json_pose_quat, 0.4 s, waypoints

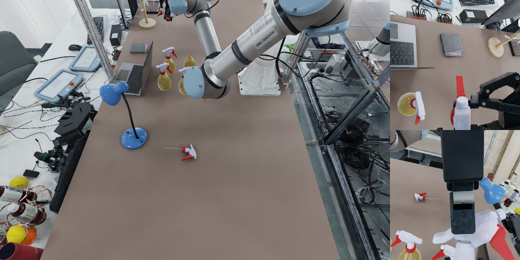R 567 -99 378, 17 84 -51, 97 -5 24, 35. L 554 -68 427, 22 -52 -82, -18 -85 49, 49. Camera 368 1117 1009, 3 -58 -82, -100 -3 -1
{"right": {"position": [0.567, -0.099, 0.378], "rotation": [0.258, -0.589, -0.638, -0.424], "gripper": 0.035}, "left": {"position": [0.554, -0.068, 0.427], "rotation": [0.265, 0.953, -0.058, 0.131], "gripper": 0.049}}

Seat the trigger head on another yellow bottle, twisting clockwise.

{"right": {"position": [0.565, -0.096, 0.385], "rotation": [0.258, -0.588, -0.638, -0.425], "gripper": 0.016}, "left": {"position": [0.553, -0.068, 0.427], "rotation": [0.266, 0.953, -0.059, 0.130]}}
